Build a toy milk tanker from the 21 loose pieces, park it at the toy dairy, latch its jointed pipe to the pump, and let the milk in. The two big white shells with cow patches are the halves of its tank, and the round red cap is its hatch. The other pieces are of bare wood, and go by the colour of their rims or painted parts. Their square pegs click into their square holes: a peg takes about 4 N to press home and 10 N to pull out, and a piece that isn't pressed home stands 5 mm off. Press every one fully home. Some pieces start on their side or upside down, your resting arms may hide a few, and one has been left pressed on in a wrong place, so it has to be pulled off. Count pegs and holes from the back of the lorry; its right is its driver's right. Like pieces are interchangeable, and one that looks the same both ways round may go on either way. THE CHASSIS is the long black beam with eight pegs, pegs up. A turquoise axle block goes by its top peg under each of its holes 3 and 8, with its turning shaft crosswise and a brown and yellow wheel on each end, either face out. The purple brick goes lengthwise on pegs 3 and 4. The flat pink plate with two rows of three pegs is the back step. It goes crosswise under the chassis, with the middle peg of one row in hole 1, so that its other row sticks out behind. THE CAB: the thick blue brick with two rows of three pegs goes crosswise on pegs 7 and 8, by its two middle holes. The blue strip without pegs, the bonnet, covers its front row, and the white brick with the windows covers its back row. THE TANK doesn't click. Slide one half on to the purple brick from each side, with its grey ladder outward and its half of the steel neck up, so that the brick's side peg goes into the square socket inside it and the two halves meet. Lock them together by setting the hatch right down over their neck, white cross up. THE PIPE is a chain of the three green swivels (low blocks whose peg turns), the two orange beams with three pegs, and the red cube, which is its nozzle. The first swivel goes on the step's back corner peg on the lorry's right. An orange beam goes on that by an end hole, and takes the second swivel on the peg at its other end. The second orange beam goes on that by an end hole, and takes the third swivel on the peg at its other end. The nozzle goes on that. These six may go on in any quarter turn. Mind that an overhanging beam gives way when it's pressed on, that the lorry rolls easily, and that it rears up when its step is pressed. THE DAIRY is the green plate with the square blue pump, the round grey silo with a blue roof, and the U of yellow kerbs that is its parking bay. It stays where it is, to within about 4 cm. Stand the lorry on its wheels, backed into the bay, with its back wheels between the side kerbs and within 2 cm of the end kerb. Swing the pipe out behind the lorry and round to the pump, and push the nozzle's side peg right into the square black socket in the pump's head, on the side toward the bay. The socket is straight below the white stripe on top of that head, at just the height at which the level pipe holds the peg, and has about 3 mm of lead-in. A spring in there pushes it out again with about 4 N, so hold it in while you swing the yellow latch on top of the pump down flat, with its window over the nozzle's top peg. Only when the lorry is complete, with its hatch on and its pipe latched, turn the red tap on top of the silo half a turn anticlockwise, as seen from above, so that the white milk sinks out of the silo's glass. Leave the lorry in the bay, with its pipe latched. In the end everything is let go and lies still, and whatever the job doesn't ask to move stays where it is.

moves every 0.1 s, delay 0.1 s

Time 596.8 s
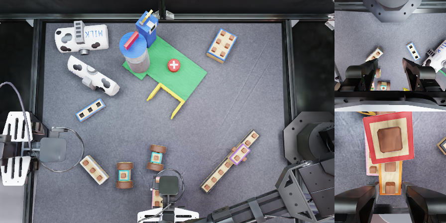C583 R501693201502600504400502498031 L423663246503600499499501600053

R492502503 L501506499500500503500
R492502503 L502506499500500503500
R492502504 L501507500501500504500
R493502503 L501506500500500503500
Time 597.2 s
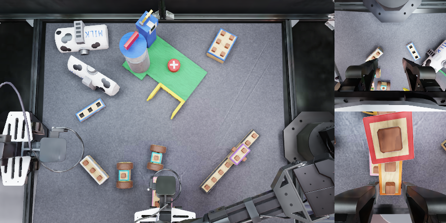C583 R499693201502600504400502499031 L423663246503600499499501600053

R496501504 L501505499
R497502503 L501506499500500503500
R498502504 L501507499500500504500
R498501503 L501506499500500503500
R498502503 L501506500500500503500
R498501502 L501506499500500503500
R499502503 L501506500501500503500
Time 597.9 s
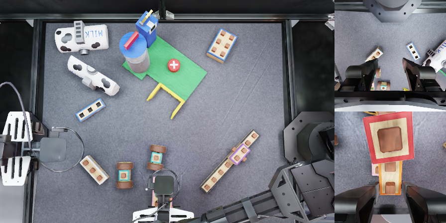C583 R498693201502600504400502499031 L423663246503600499499501600053

R500501503 L501506499500500503500
R500502502 L501507499500500504500
R499501503 L501507499500500503500
R499501502 L501506499500500503500
R499501503 L501506499
R499501502 L501507500500500504500
R499501503 L501506500500500503500
R499501503 L501506499500500503500
R500502503 L501506499500500503500
R500502503 L501507499500500504500
R500502503 L501506500501500503500
R500501503 L501506499500500503500
R500501502 L501507499500500503500
R499501503 L501507499500500504500
R500502503 L501506499500500504500
R500501503 L500506499500500503500
R500502502 L500506500500500503500
R499502503 L501506500500500503500
R499501502 L501507499500500504500
R500502504 L502506499500501503500
R499501503 L501506499500501503500
R500502503 L501506499500500503500
R500505503 L501506499500500503500
R501509503501500499490 L501506500500500503500
R502512504502500498490 L501507500500500504500
R504515503503500497490 L501506499500500504500
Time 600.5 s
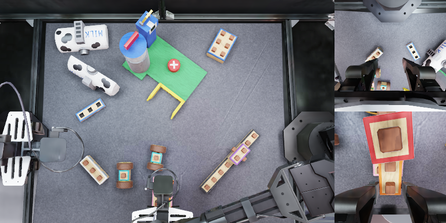C583 R498694201501600504400501499031 L423663246503600499499501600053

R505515504504500497490 L501505499
R504516504504500498490 L501506499500500503500
R504515505503500498490 L501506499500500503500
R504515505502501497490 L502506499500500503500
